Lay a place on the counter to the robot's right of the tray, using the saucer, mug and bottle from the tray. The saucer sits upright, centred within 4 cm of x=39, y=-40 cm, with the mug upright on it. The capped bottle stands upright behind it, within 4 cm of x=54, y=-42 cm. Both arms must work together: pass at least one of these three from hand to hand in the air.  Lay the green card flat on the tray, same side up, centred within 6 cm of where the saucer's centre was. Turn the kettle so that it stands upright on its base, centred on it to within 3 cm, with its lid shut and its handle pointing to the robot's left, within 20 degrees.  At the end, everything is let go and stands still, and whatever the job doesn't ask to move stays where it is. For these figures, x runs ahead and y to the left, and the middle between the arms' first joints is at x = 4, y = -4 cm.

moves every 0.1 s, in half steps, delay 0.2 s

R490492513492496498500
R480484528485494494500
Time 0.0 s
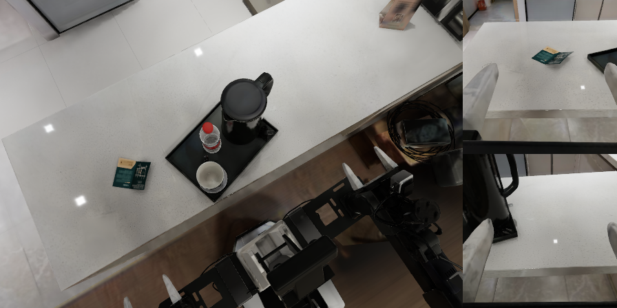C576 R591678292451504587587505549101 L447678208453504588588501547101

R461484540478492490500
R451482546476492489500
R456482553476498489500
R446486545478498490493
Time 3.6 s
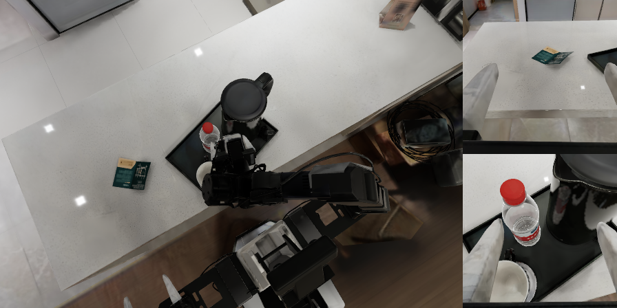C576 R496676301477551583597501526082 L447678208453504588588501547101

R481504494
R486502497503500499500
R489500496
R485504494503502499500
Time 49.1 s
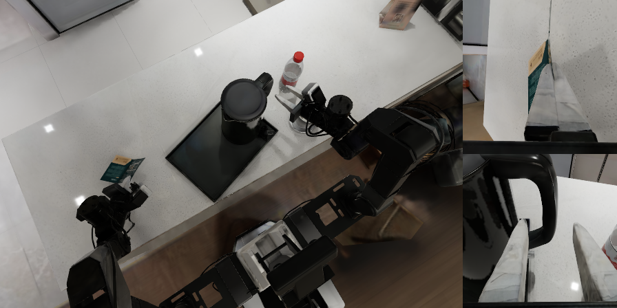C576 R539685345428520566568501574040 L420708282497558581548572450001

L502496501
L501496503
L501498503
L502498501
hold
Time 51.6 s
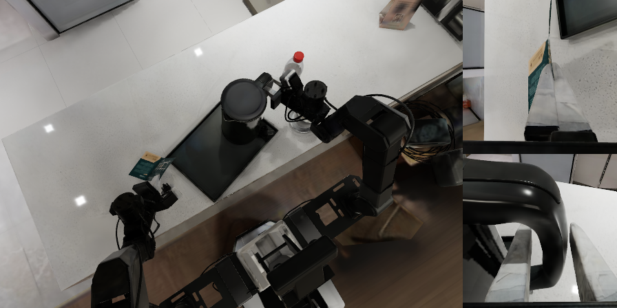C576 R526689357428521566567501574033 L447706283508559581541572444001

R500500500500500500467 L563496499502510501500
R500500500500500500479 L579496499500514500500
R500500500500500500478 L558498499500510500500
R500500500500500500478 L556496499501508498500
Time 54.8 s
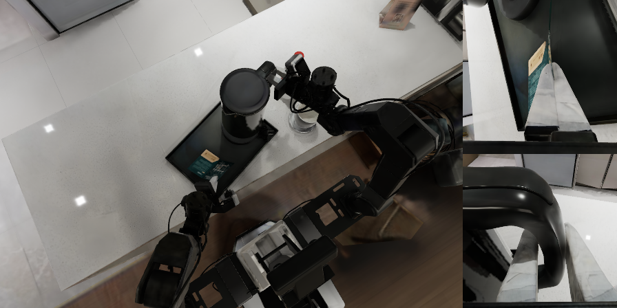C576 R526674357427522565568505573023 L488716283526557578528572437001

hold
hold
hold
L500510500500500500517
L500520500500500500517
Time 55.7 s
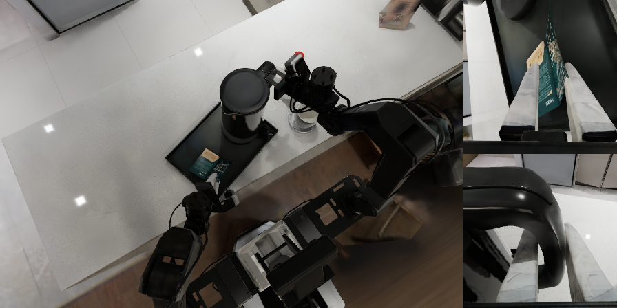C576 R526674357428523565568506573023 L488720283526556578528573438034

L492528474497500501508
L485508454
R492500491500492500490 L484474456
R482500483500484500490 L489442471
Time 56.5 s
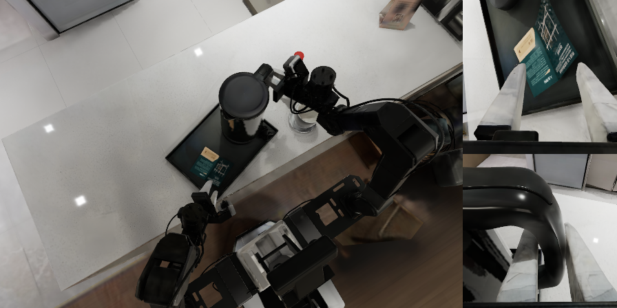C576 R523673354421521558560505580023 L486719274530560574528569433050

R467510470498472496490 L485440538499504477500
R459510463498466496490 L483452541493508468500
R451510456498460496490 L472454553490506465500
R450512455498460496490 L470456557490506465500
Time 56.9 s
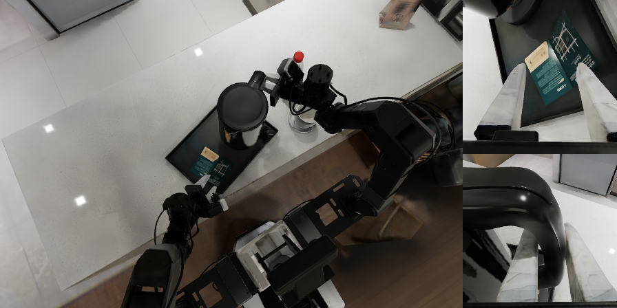C576 R515672347410520539541505591024 L484708280544556570536560429050

R453512457498460496490 L468460560492506466500
R455514458498460496490 L469468558489506466500
R453516457496460495490 L469470558488506465500
R452516454496460495490 L471468559489506464500
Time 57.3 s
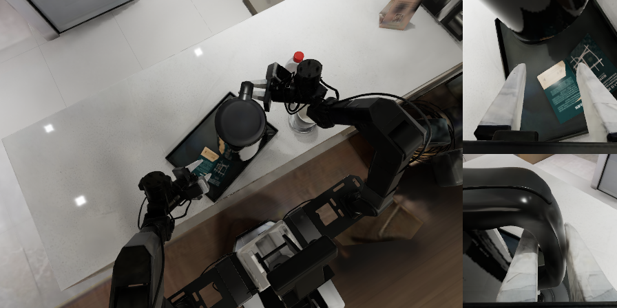C576 R506672338403520512513504599024 L480699291562547563545544423050

R453516453496460495490 L478468559490506465500
R453516453494460494490 L487468559489506466500
R454518455494460494490 L499468559489506466500
R459518458494464494490 L504470553492506470500
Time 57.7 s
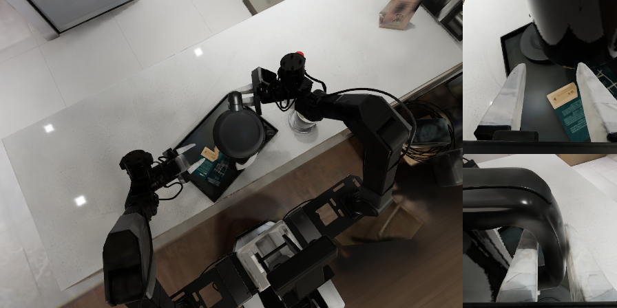C576 R496671330403520485486503599024 L476692301576533556550525417050

R471518470494474494490 L504482537496504479500
R479516472492478493490 L506486531497504485500
R483516474492480493490 L508486526497504485500
R483518474492480493490 L509486524497502485500
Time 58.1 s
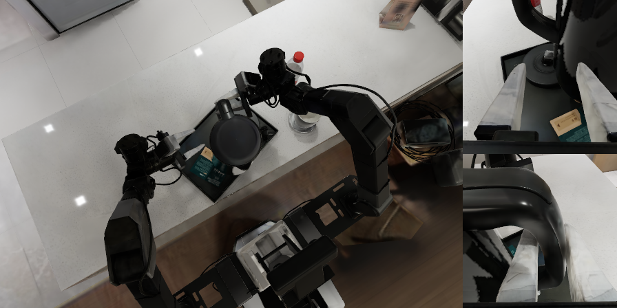C576 R489671324408520468467502594024 L477687309582522552551511415050

R486518476492484493490 L510490519497502489500
R491518479491486492490 L510492515498504492500
R498518483492490493490 L508494509499502495500
R498518483492490493490 L508494509500502496500
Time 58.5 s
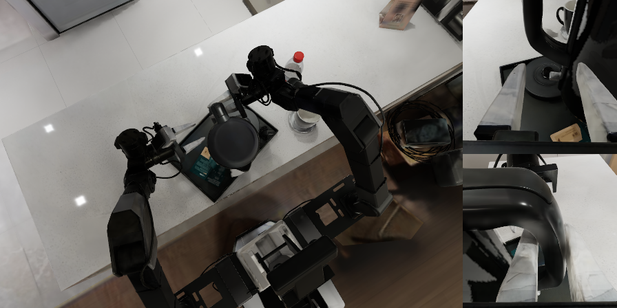C576 R485671321411520459458501591024 L477684313585515551551505414050

R498518483491490492490 L507494511499502493500
R495518481491488492490 L509492512498502492500
R496516479491488492490 L507496511497502494500
R500516484491492492490 L508496507
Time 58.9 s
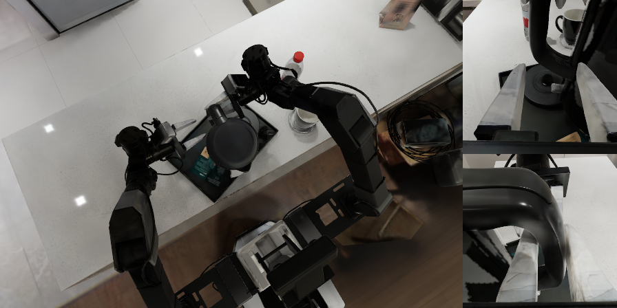C576 R483671320413520455454501589024 L478683315586512550551502414050

R507516488491494492490 L505498503
R508518491492496493490 L504500500
R508518491491496492490 L505500499
R508518491491496492490 L505500499
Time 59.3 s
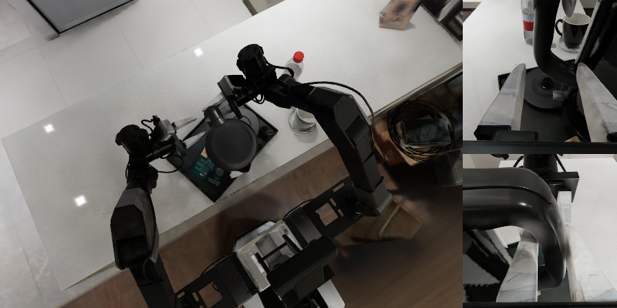C576 R482671319414521453452501588024 L478682316586511550550501414050

R510518490491496492490 L504500500
R507514492494498494490
R504508498
R503504499
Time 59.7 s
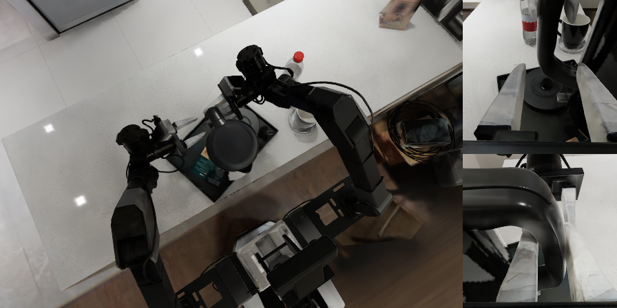C576 R483673318415521451451505587024 L479682316586511550550501413050

hold
hold
hold
L515502511
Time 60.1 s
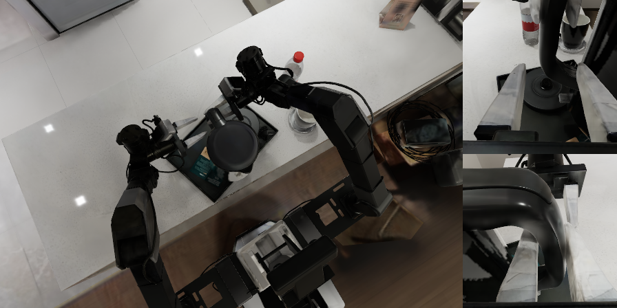C576 R483673318416522451451506587024 L479682316586511550550500413050

L529502519
L543504525
L542504526
L530504520
L523504516
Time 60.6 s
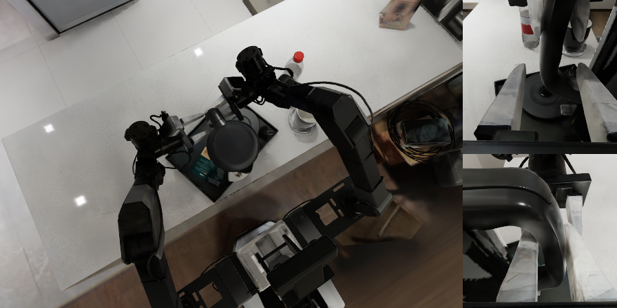C576 R483673318416522451451506587024 L486683320586511549550500413050

L522502515
L520502514
L517502510
L508502507
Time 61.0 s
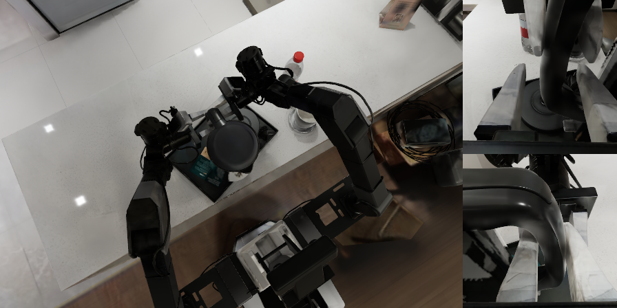C576 R483673318416522451451506587024 L490683323586511549549501413050

L508502507
L509502508
L514504508
L514504508
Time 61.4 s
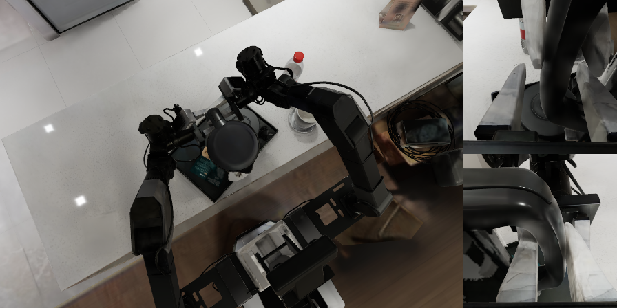C576 R483673318416522451451506587024 L492683324586511549550501413050

L508502507
L502500504500498500495
L499500502500498500495
hold
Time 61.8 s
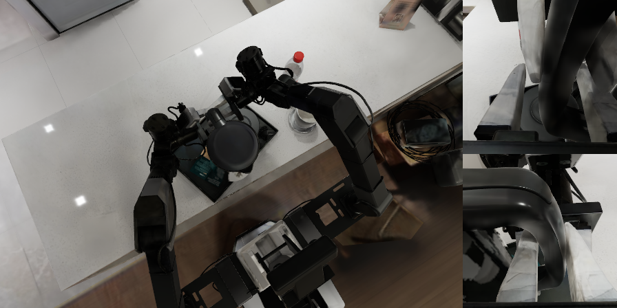C576 R483673318416522451451506587024 L494684325586511549550500413048

hold
hold
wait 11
L500500500500500500460
L500500500500500500460
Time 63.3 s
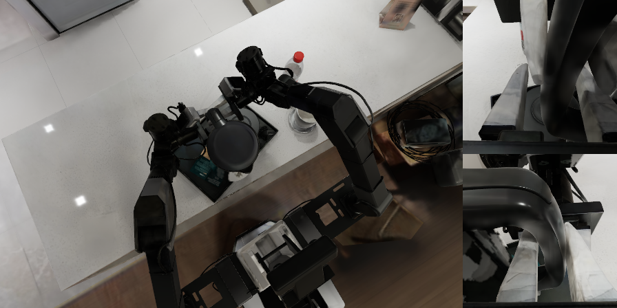C576 R483673318416522451451506587024 L494683326586511550550501413045

L500500500500500500470
L497500501500498500480
L497500501500500500480
L497502501500500500480
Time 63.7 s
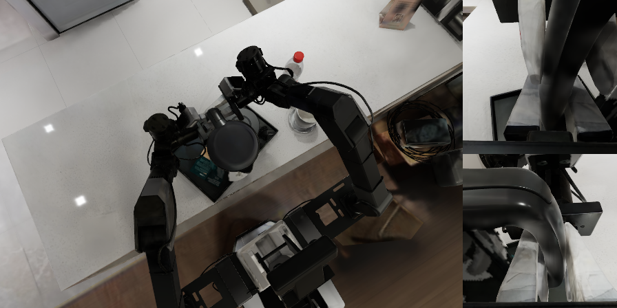C576 R483673318415522451451506587024 L494683325586510550550501413021

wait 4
R501504498 L500496500498500499490
R500508500 L500492500497500498490
R500512500500500500514 L500492500495500497490
R500516500502500501507 L500490500493500496490
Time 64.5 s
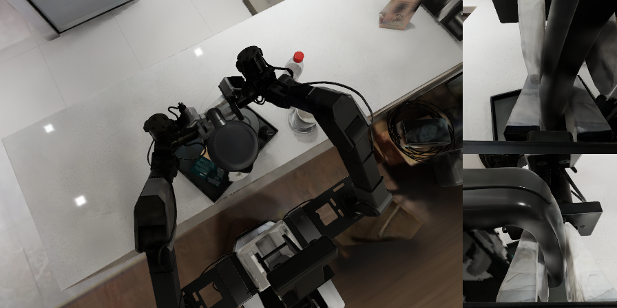C576 R483673318415521451451506587024 L494684325586511550550500413021

R498518499502500501517 L498488499493500496490
R498528503502502497510 L498468499499500495490
R514522515502502497506 L501460498
R533518528 L501460498506502497490
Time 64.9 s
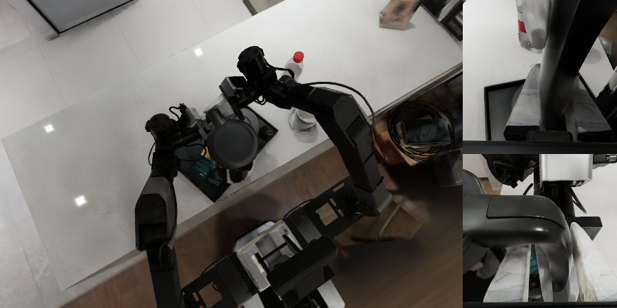C576 R484672317416519449450506586040 L494688325586514550551494414021

R551516540503508495500 L501460498506502497490
R562516545501510494500 L501460498506500497490
R557516537501510494500 L501462498505500499490
R560526536502514492506 L501470498505496499490
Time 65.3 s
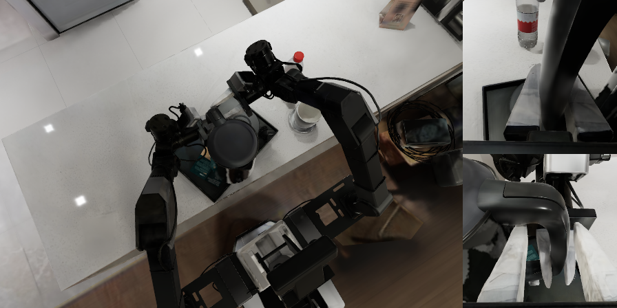C576 R492669322416519450450504586041 L494687326586512550551493414021

R565530532502516492506 L498486499503490499490
R567528531502518492500 L497498501500486500490
R570528531502518492505 L498504499498482499490
R571528529502518492505 L499500497499476497490
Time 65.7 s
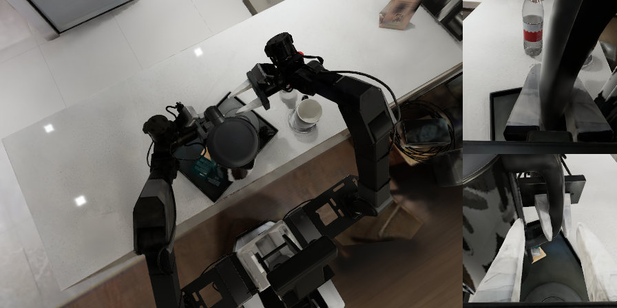C576 R505669327412520457457503590046 L493683326583511555556495417021

R571530529500518491500 L500496496501476498490
R569530528502518492505 L500494496501476498490
R571530529502518492505 L499492497501476498490
R572530527499518493500 L499492497501476498490
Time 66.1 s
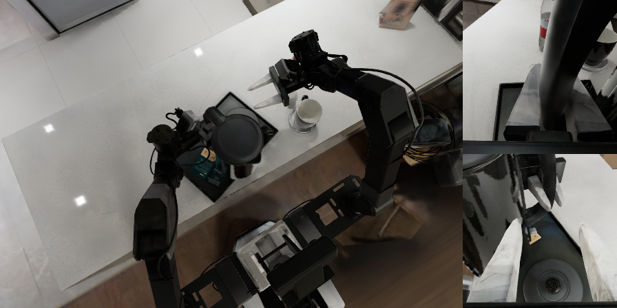C576 R518669332408522467466501594052 L491684326572511569569494428021

R572528527499518493500 L499490497502474497490
R574528528500518491500 L499488497504470498490
R560528525500516491500 L501488498504476498490
R546528520499514493505 L500486496504474498490
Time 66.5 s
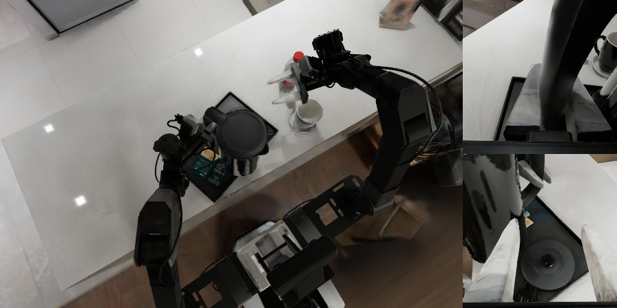C576 R532669336405523477476500597054 L490685326557512581582492444021

R539528516499510493505 L494484499505466499490
R525528509499506493500 L495482497506462497490
R512526507497504494500 L499478497506464497490
R504526505499502495500 L502476497506464497490
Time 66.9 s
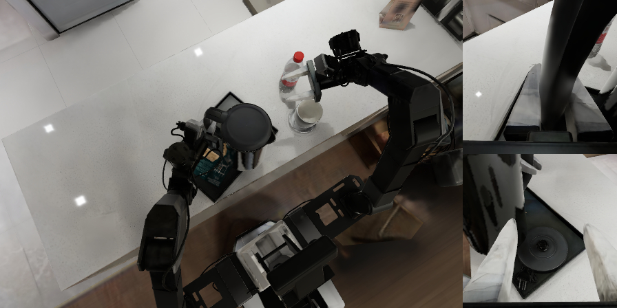C576 R540670339404524483483500599059 L487686326536514592593491464021

R502526504499502495500 L498474499509462496490
R501526503499502493500 L497470498509462496490
R501526503499500493500 L497470498509464496490
R501520503 L498470499512464495490
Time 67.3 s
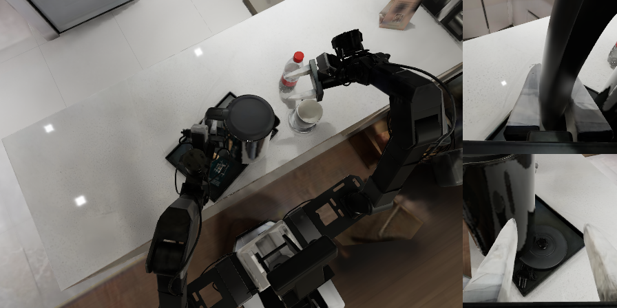C576 R540670339404524484483500599059 L485687325510515598599492491021

R501516503 L497468501512462495490
R501508503 L499470502512462495490
R500504500 L499470502510462494490
L499472502510462494490
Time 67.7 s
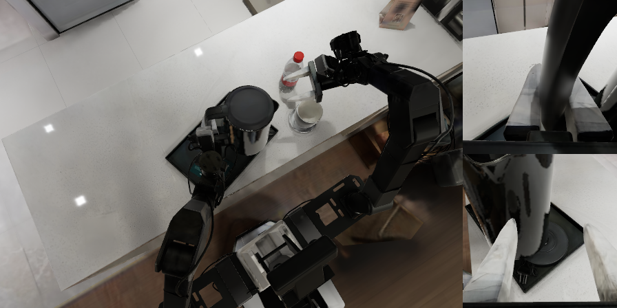C576 R540672339405526483483501599059 L483687324483515597598493518021

L498472503512464495490
L500490504513470494490
L502512504513476494490
L503528502510488494490
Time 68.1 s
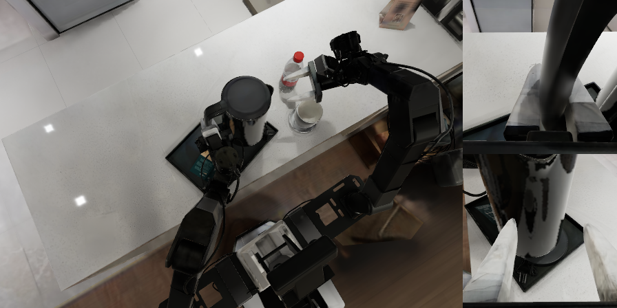C576 R540672339405526484483501599059 L481687324459514590591492542021

L505530503509496496490
L503520502509498496490
L502502501512498495490
L502494501512498495490
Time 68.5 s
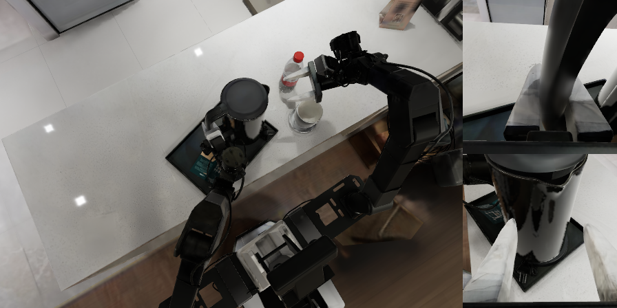C576 R540672339405526483483501599059 L482697324455515588588493546021

L501490503512498495490
L501490503512498495490
L501490503512498495490
L501492503512498495490
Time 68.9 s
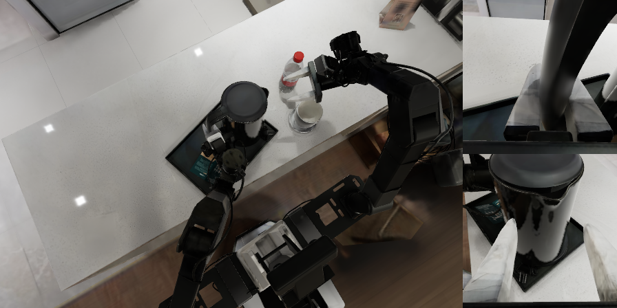C576 R540672339405526483483501599059 L482700324455515588588493546021

L501496503509498496490
L500500500508498498490
L500500500508498498490
L500498500506498497490
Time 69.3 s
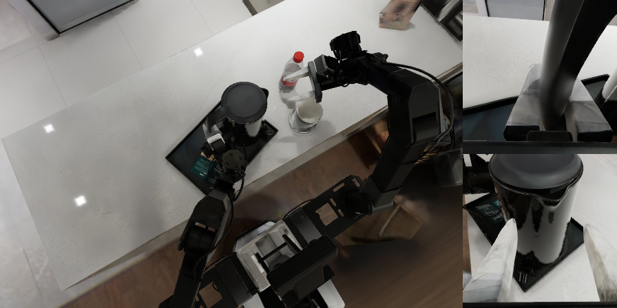C576 R540672339405526483483501599059 L482700324455513588588491546021

hold
hold
L500498500505498499519
L500498500505498499519
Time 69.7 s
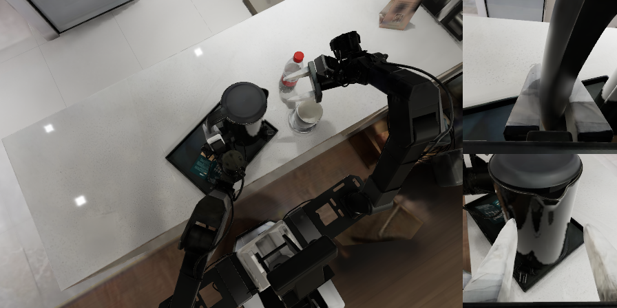C576 R540672339405526483483501599059 L482700324455512588588490546021

L498504499499498502515
L499536495486500508500
L500538496487500506500
L500526496493500505500
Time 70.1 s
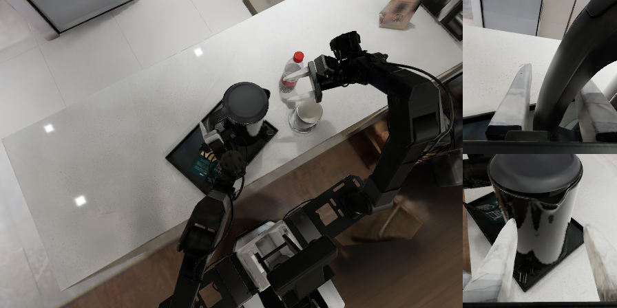C576 R540672339405526483483501599059 L482695325455507589587483546039

L499516497
L501506498
hold
L511496481
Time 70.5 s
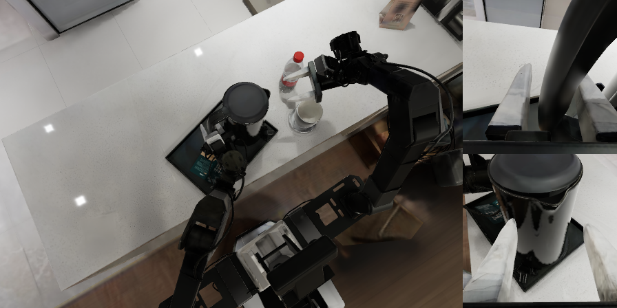C576 R540672339405526483483501599059 L482698325455510589588486546039

L519492463
L528488442
L529478433501502498500
L526480439
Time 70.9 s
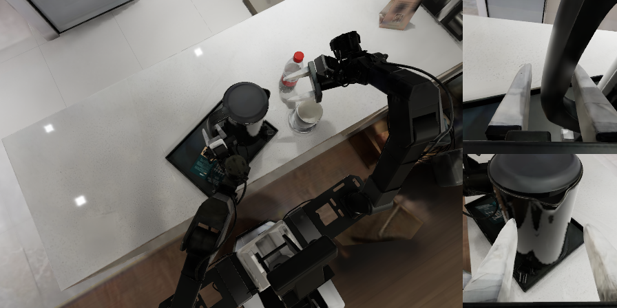C576 R540672339405526483483501599059 L485699318454510588588488547039

L498474443494506499506
L471470446488508500506
L454462451488508500500
L445462459488508500507
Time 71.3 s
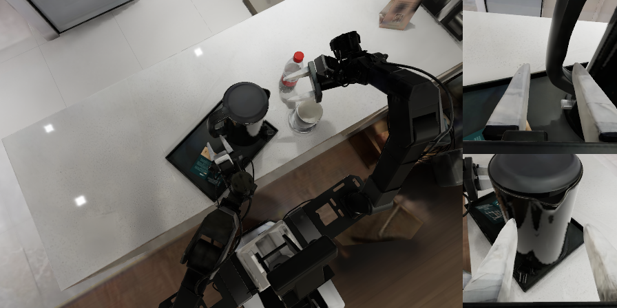C576 R540672339405526483483501599059 L486696307458515589590491544044

L438466463487508499507
L433466464487506499500
L457474478494502499500
L464476482494502499506
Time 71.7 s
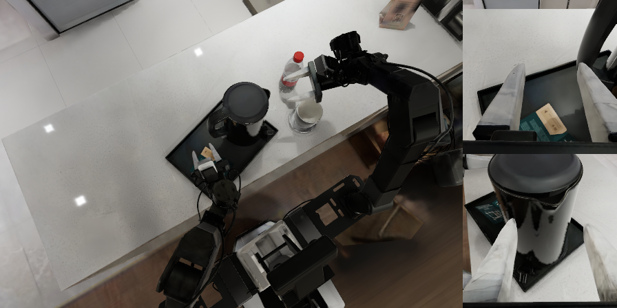C576 R540672339405526483483501599059 L476690299464524590592496538051

L467482481491506500506
L459480479491504500500
L466476483496504500500
L473484487
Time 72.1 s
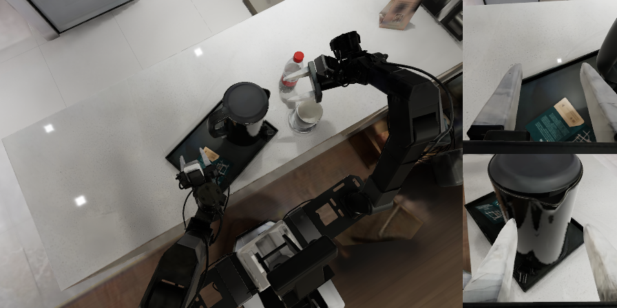C576 R540672339405526483483501599059 L470687296467529590593497536057

L480490491497500501500
L485492494496502500500
L487490495
L483488493498502499500
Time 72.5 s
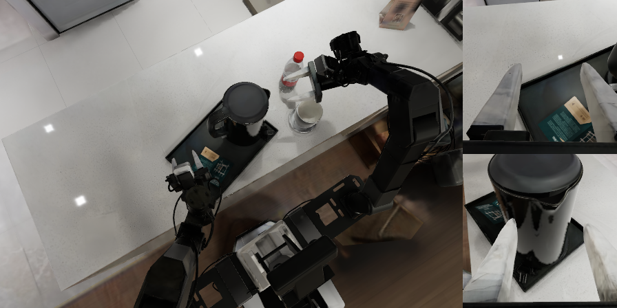C576 R540672339405526483483501599059 L466686294468532589594499534057

L483490493
L483490493497500501500
L488494493
L493494496
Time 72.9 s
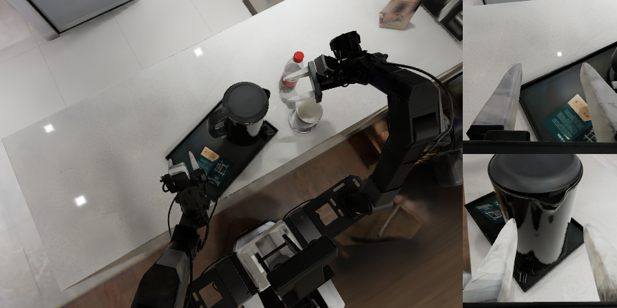C576 R540672339405526483483501599059 L464685292469534589594500533057

L496494500
L497496501
hold
hold
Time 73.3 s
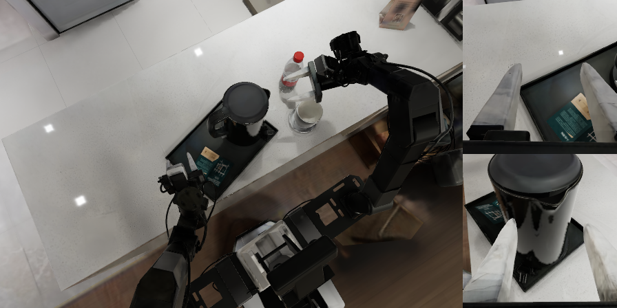C576 R540672339405526483483501599059 L463684292469534589594500533057

hold
hold
hold
hold
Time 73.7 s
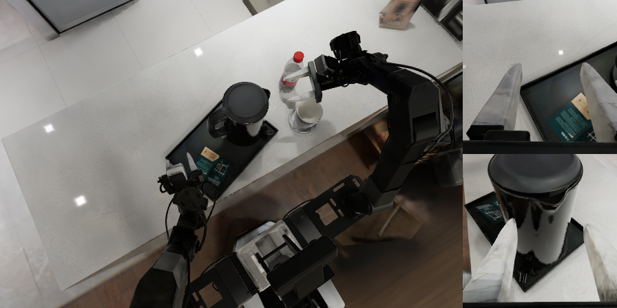C576 R540672339405526483483501599059 L463684292469534589594500533057

hold
hold
hold
hold
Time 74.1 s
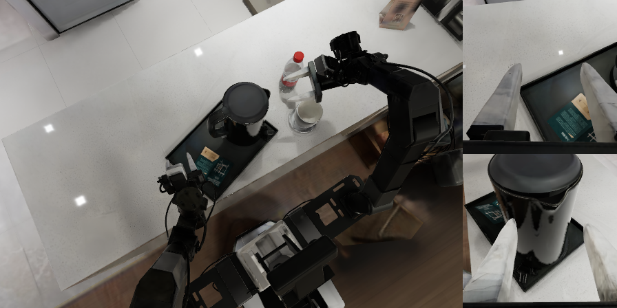C576 R540672339405526483483501599059 L463684292469534589594500533057

hold
hold
hold
hold
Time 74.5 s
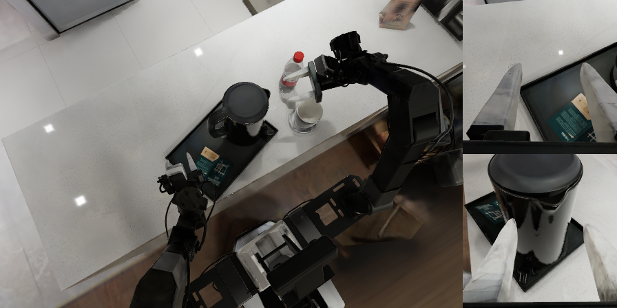C576 R540672339405526483483501599059 L463684292469534589594500533057

done
